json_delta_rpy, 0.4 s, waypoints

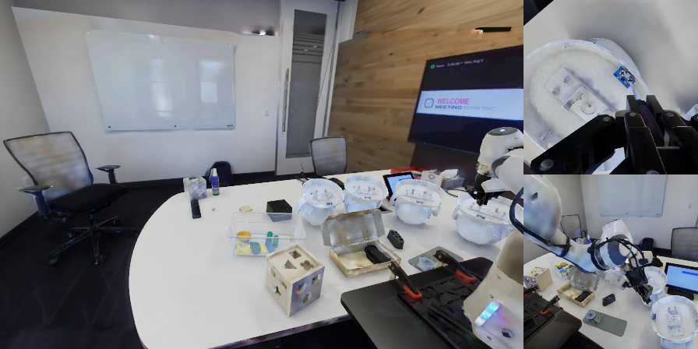R 348 -535 252, 9 -40 -91, 55 78 -29, 14. Camera -150 634 655, 89 -29 -35, -29 -96 3

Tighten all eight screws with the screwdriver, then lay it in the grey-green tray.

{"arm": {"position": {"x": -0.4, "y": -0.2, "z": -3.3}, "rotation": {"roll": 1.2, "pitch": -3.8, "yaw": -9.2}, "grip": 0.00}}
